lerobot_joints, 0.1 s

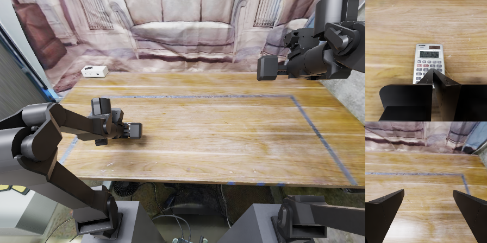R joints 0 70 75 -46 1 -1, 350 -252 288, 76 -1 -65, 0 -100 1, 85. L joints 11 88 31 5 7 8, 343 295 22, 64 0 -77, 0 -100 0, 0. Camera -97 27 547, 69 3 -72, 2 -100 -2
{"right_j1.pos": 0.3, "right_j2.pos": 69.8, "right_j3.pos": 75.3, "right_j4.pos": -45.7, "right_j5.pos": 0.8, "right_j6.pos": -0.5, "right_grip.pos": 99, "left_j1.pos": 11.1, "left_j2.pos": 87.8, "left_j3.pos": 31.4, "left_j4.pos": 5.3, "left_j5.pos": 6.9, "left_j6.pos": 8.2, "left_grip.pos": 0}

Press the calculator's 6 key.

{"right_j1.pos": 0.3, "right_j2.pos": 69.8, "right_j3.pos": 75.3, "right_j4.pos": -45.7, "right_j5.pos": 0.8, "right_j6.pos": -0.5, "right_grip.pos": 100, "left_j1.pos": 11.3, "left_j2.pos": 85.0, "left_j3.pos": 30.6, "left_j4.pos": 3.9, "left_j5.pos": 6.9, "left_j6.pos": 8.1, "left_grip.pos": 0}
